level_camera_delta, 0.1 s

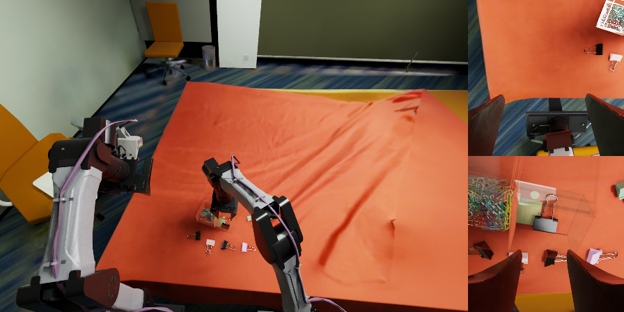R -31 748 406, 4 99 13, 99 -2 -13, 47. L -296 524 367, 3 89 46, 100 -1 -5, 87. Camera 823, 0 72 70, 100 -1 0

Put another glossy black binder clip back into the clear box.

R497476492502470502501 L500500500500500500500
